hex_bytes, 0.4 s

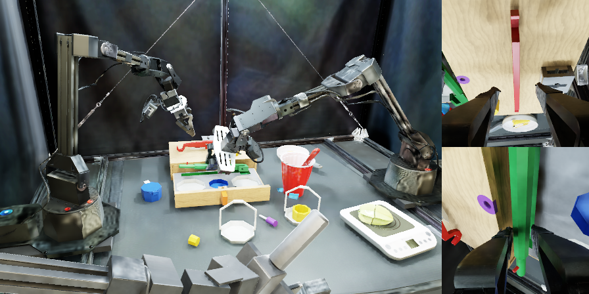R -33 463 953, -39 78 49, 11 57 -81, 16. L -93 392 1063, 33 94 5, -15 0 99, 33. Camera 525, 0 39 92, 100 -1 0

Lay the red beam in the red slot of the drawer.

81680381E7FF7E080DFFF800800800800800800774
